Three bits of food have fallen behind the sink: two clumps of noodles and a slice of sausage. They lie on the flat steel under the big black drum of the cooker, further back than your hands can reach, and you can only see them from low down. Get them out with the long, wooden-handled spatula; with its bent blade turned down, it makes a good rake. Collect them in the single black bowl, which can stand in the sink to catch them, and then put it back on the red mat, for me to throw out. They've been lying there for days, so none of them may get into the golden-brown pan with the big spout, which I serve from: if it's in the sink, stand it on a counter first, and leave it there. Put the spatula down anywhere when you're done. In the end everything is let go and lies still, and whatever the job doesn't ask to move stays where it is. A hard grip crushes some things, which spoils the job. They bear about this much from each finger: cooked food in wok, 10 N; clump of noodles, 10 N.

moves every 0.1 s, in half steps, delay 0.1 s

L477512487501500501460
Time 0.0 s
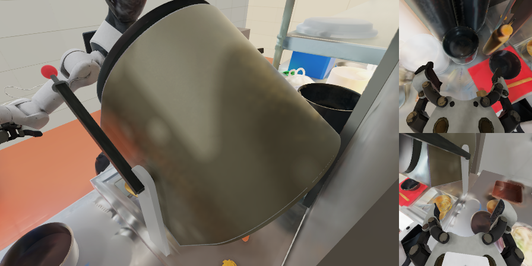C536 R393579336593530479478501402121e326602416 L574601511540555426411505455121e490607589

L452524475502498504460
L440534468502500504460e467506521
L440534468502500504460e467500527
L438538469506500505461
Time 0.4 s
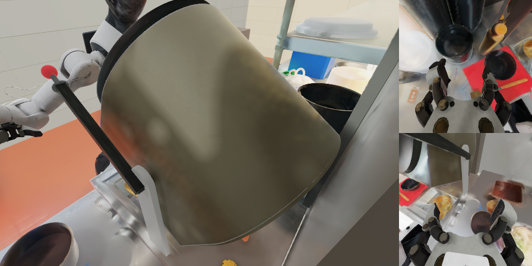C536 R393579336593530479478501402121e326602416 L566605506539556427411503454072e486609590

L438534467503500506475
L438534467502500504490
L438534467502500504500e474504514
L438532467503500506500e478498515
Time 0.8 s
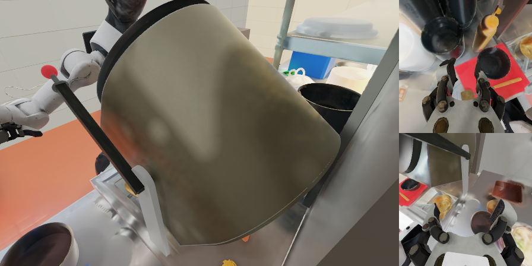C536 R393579336593530479478501402121e326602416 L554612500539558429412501453041e481611592

L437534468504500504500
L438534467503500506500
L437534465502502507500
L439532465
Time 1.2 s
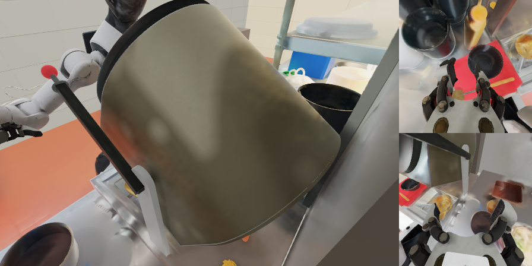C536 R393579336593530479478501402121e326602416 L543618494537561430412499452041e476612593

L438532464502500504500
L439532462
L439532460502500504500e496504496
L441532458502500507500e501506493
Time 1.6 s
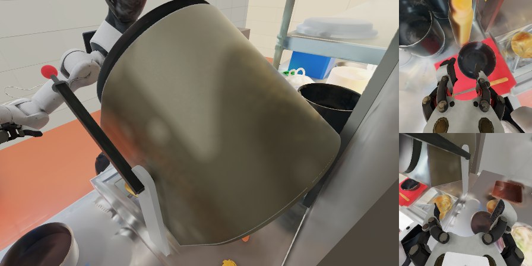C536 R393579336593530479478501402121e326602416 L532625487537563431413498451041e473614592

L441532458503502506500
L445530457502502504500
L445530454500502506500
L446530452500500506500
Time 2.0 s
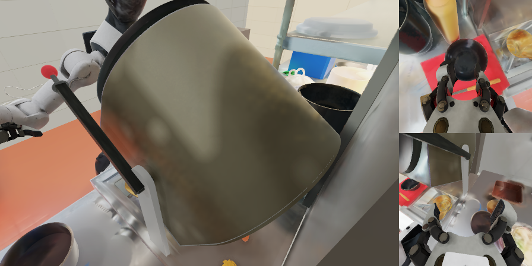C536 R393579336593530479478501402121e326602416 L522631479535565433413495451041e474616590

L447530451
L447530448502502504500
L450532448503500506500
L454530446
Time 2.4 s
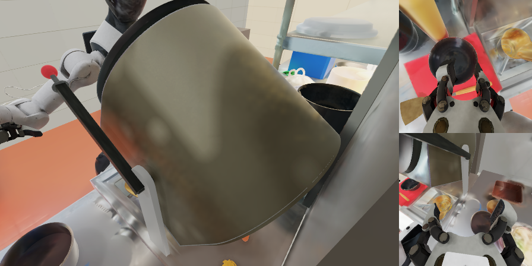C536 R393579336593530479478501402121e326602416 L512637469534567434414494450041e473621583

L453530445500500506500
L456532445500500506500
L457532443502500504500
L457532443502500504500
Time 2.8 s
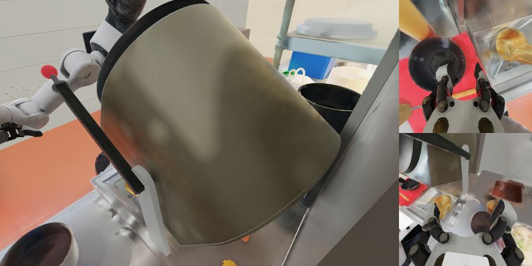C536 R393579336593530479478501402121e326602416 L504643459533568435415492449041e473626573

L457530443502502504500
L459530445502500504500e498514449
L460530443502500504500
L460530443502500504500
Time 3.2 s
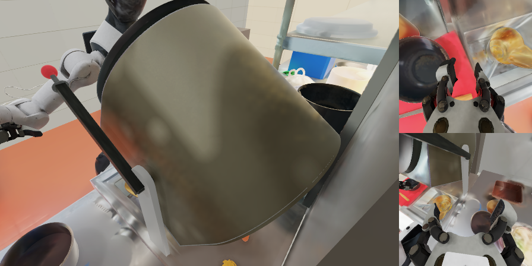C536 R393579336593530479478501402121e326602416 L496650448531570436415490448041e471629563

L460530443
L460530443502500504500
L459530445
L461528445502500504500
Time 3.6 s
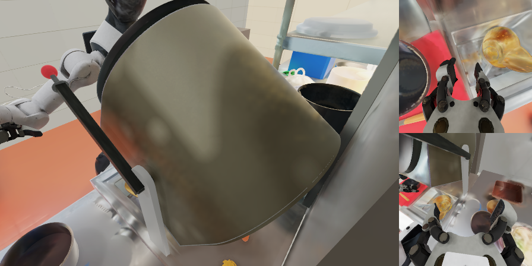C536 R393579336593530479478501402121e326602416 L489656437530571437415489448041e468632553

L461532445
L467538447502498504500
L466544452
L472552457502500504500
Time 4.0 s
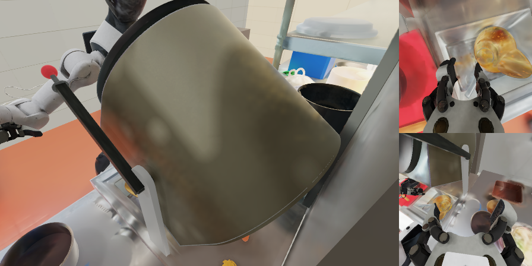C536 R393579336593530479478501402121e326602416 L482663426528573437416487447041e464632543

L475558463
L488538481
L488534486503500503500
L491536480
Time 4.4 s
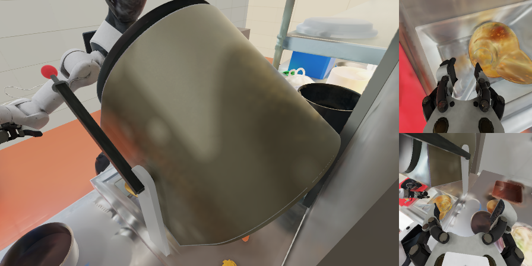C536 R393579336593530479478501402121e326602416 L478672420527574438416486447041e460632538

L490540482
L494524489
L498518490501498501500
L501518487
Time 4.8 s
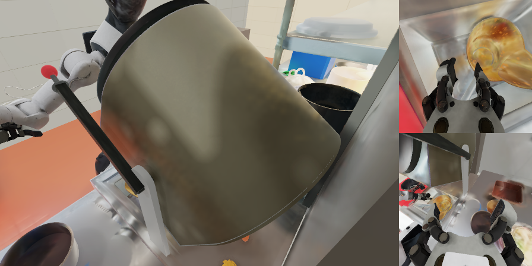C536 R393579336593530479478501402121e326602416 L476678418527574439417486446041e458632535

L501518487
L501516490
L501512490
L503512491
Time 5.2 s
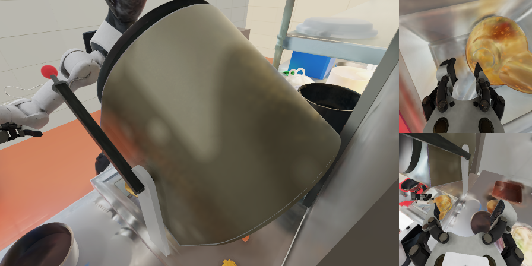C536 R393579336593530479478501402121e326602416 L477681416527574439417486446041e458631533

L501510493
L501512493
L500508494
L500502497
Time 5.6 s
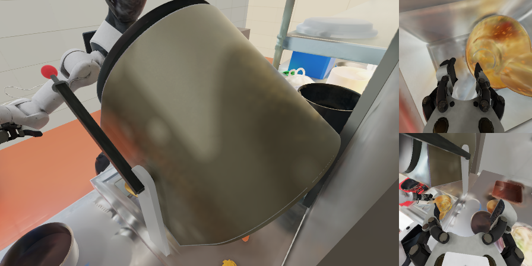C536 R393579336593530479478501402121e326602416 L477684414527574439417486446041e457631531

hold
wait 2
L505516483
L509530473500502503500
L512534476
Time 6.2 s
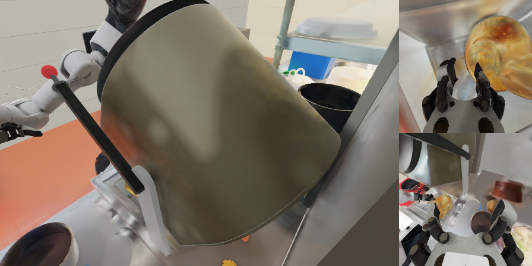C536 R393579336593530479478501402121e326602416 L477686412527574439417485446041e457631529

L511520486
L507516487
L505516486
L505516489e515492484
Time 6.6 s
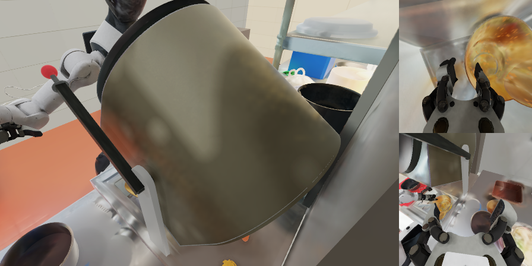C536 R393579336593530479478501402121e326602416 L479690409526575439417485447041e458629525

L504514490e518494487
L508512491
L507512493
L503510491
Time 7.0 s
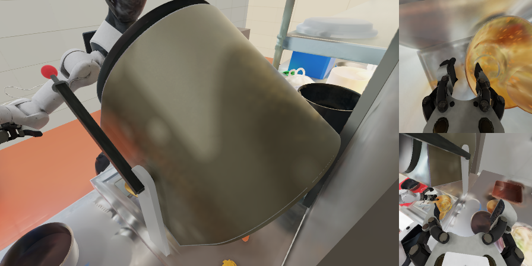C536 R393579336593530479478501402121e326602416 L480693407526575439417485446041e460628522

L503510491
L503508494
L503502497
Le513498501
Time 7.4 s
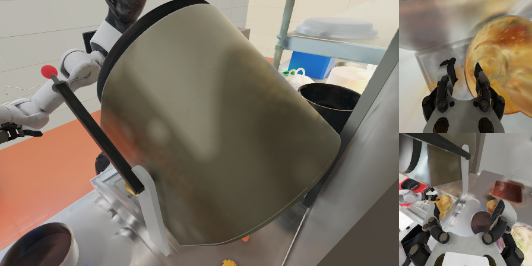C536 R393579336593530479478501402121e326602416 L480694405526575439417485446041e460627520

Le513500501
hold
hold
hold
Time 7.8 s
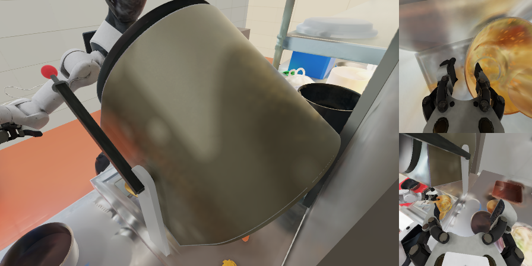C536 R393579336593530479478501402121e326602416 L481694405526575439417485447041e461627520

hold
hold
hold
hold
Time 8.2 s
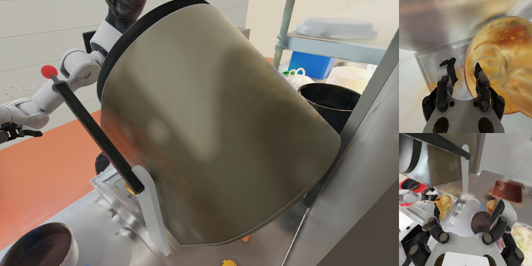C536 R393579336593530479478501402121e326602416 L480694405526575439417485447041e461627520

L500500500500500500460
L500500500500500500460
L500500500500500500472
L500500500500500500491
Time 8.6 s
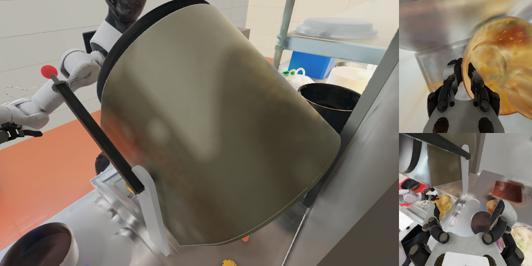C536 R393579336593530479478501402121e326602416 L480694405526575439417485447010e461627520

L499502501500500500492
L499502501500500500492
L499502501500500500492
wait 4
L503468497500498500492
L505432491500494500492
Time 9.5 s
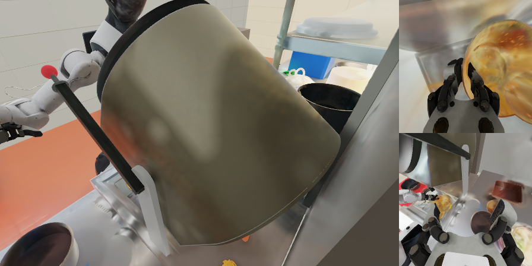C536 R393579336593530479478501402121e326602416 L481694405526575439417485446009e462627520

L504406484
L500400486496500499494
L497398489496502499495
L495396487496502499495
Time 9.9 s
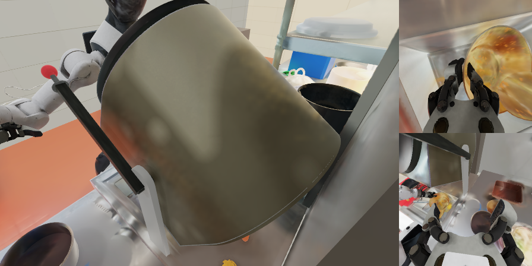C536 R393579336593530479478501402121e326602416 L481679406528576441419486443006e464627521

L501430487
L502464489
L501490496
L501490493
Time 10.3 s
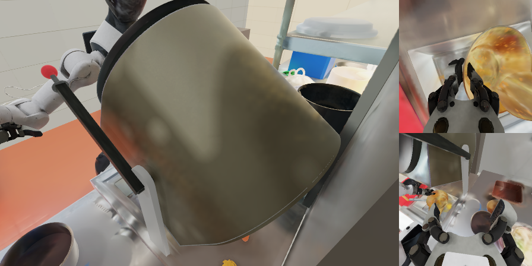C536 R393579336593530479478501402121e326602416 L481670405528575441418486444006e467626521

L500488492
L500488492
L500490494
L500492494
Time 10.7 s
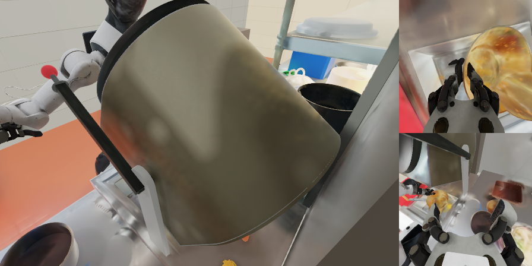C536 R393579336593530479478501402121e326602416 L481669405528575440418486444006e467626521

L500494497
hold
hold
hold
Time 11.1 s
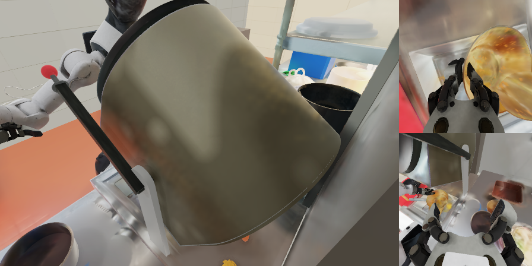C536 R393579336593530479478501402121e326602416 L481668404528575440418485444006e467626521

hold
L495484523499500504495
L490466546497498506495
L491456557496498504495
L488456557496500504495
L489458558496498504495e489516553
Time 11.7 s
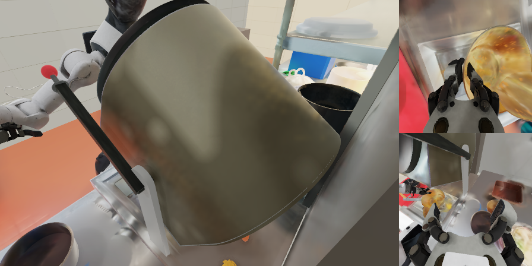C536 R393579336593530479478501402121e326602416 L480661413526575439420481444006e468629528

L492460558496498504495e479516552
L496462560495498506495
L506464561496496504495
L518468563497494503495
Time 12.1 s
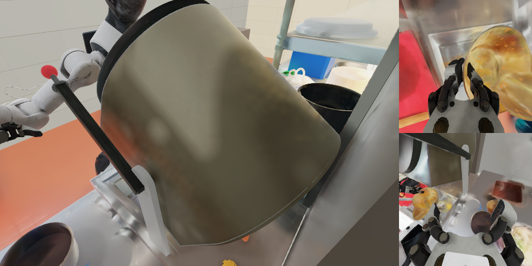C536 R393579336593530479478501402121e326602416 L478653424524573437421477443006e467631538

L523470563497494503495e488506551
L530474561497492503495e482506549
L533478561497490503495
L540482560499490501495
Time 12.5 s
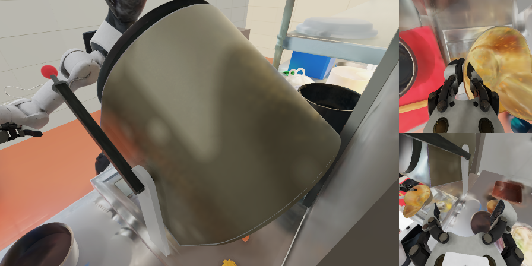C536 R393579336593530479478501402121e326602416 L483647436526573436424474440006e466632548

L543484559500490503495
L544486558500490503495
L546486559499490501495e490496546
L544488561500490500495e487496546
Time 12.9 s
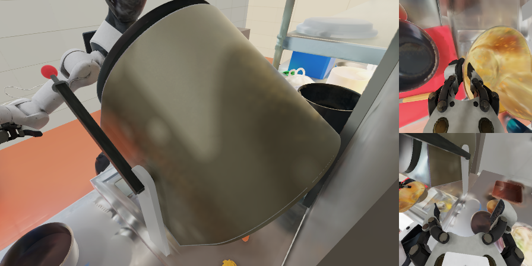C536 R393579336593530479478501402121e326602416 L492643448529572437429472435006e467631557

L543490559500488500495
L543492559500488500495
L544492561499488501495
L546492562500486500495
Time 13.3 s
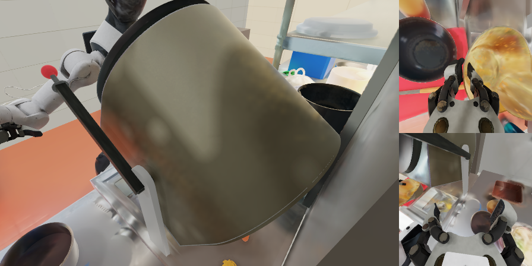C536 R393579336593530479478501402121e326602416 L500641459533572439435471430006e465630566

L546494562500486500495
L543496559500486500495
L544498561500484500495
L543500562500484500495
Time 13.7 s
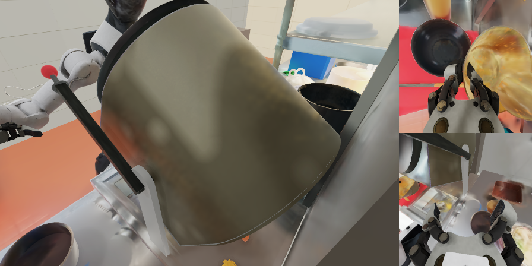C536 R393579336593530479478501402121e326602416 L509639471539572442442470424006e463628574

L545500564501484499495
L545502564503482500495
L543502562503482500495
L543502562500482500495
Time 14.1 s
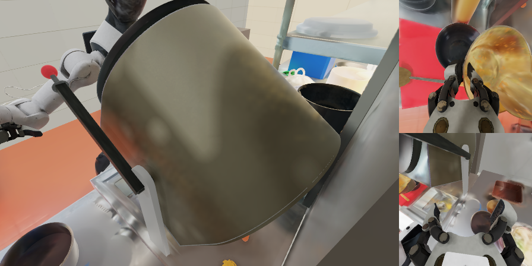C536 R393579336593530479478501402121e326602416 L518639483545572448451471418006e458626580

L545500564500482500495
L545502564501482499495
L544502561501482499495
L542502561500482500495
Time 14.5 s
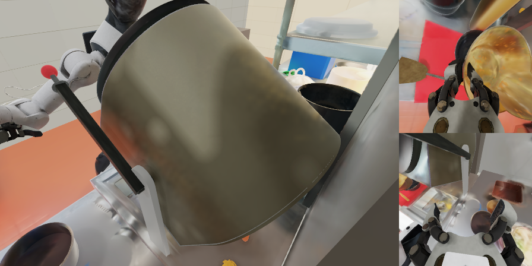C536 R393579336593530479478501402121e326602416 L526639495552572454462471412006e454624585

L543502562500482500495e488488519
L545504564501482501495e492488517
L546504565503482500495
L545504564503482500495
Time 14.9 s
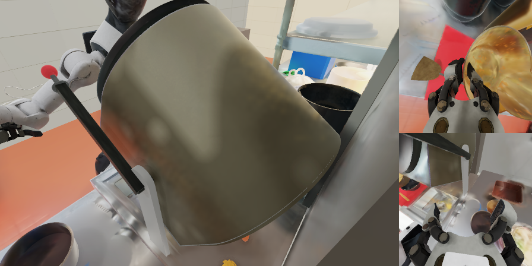C536 R393579336593530479478501402121e326602416 L535639507557572460473470408006e451622587

L543504562500484500495
L543504562500482500495
L545504566501480501495
L545506564501480501495
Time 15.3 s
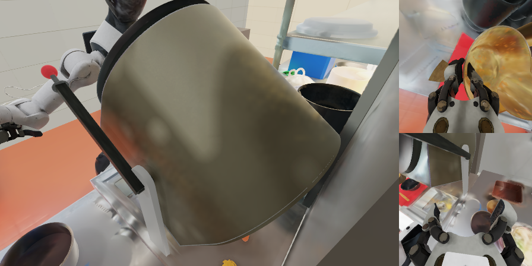C536 R393579336593530479478501402121e326602416 L543639519561572467484471406006e450622587

L545506564500482500495
L543506562500480500495
L545506564501480499495
L545506564501480499495
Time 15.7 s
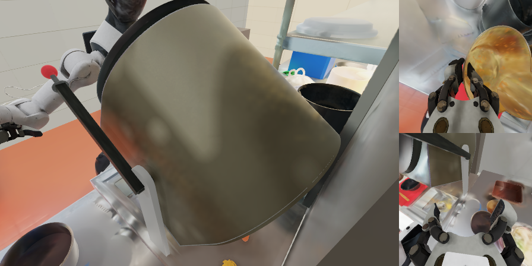C536 R393579336593530479478501402121e326602416 L552640531565572476497471404006e450622587

L545508564500480500495
L543508562500478500495
L543508562500478500495
L543510562500478500495
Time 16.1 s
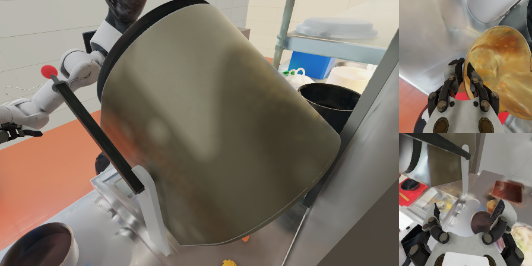C536 R393579336593530479478501402121e326602416 L560642543568572485511471405006e452623586

L545510564501478499495
L545510564503478500495
L545510564501478501495
L546510562500476500495e526512475
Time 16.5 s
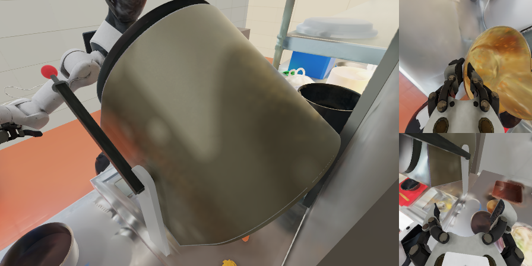C536 R393579336593530479478501402121e326602416 L568644555569573496525471408006e455624584

L545510564501476499495e526514469
L541516558499478499495
L540520557500478500495
L524514536500486500495
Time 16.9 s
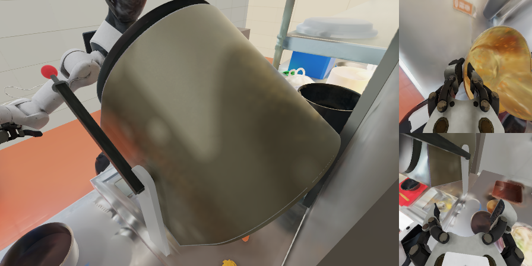C536 R393579336593530479478501402121e326602416 L576647567569572507540471413006e460626580

L515524519500494500495e505512472
L512536514500496500495e499516463
L509544517499494501495
L507522510
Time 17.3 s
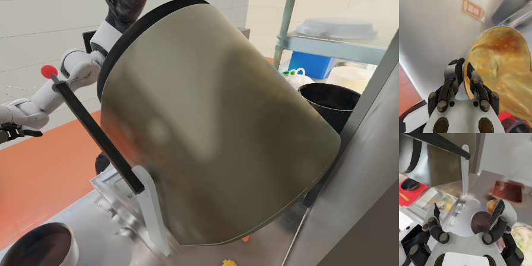C536 R393579336593530479478501402121e326602416 L579653571568572511545471415006e461628575

L503518506
L501520501
L500526500
L500520500
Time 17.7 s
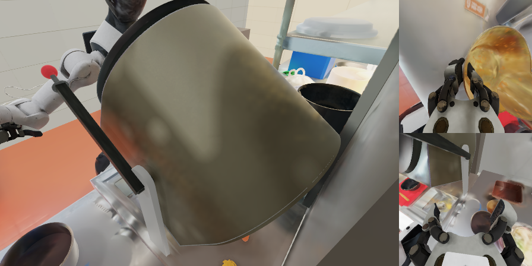C536 R393579336593530479478501402121e326602416 L580657573568572512546471416006e461629573

L501516499
L501514499e497506486
L501514499e497506486
L501514501
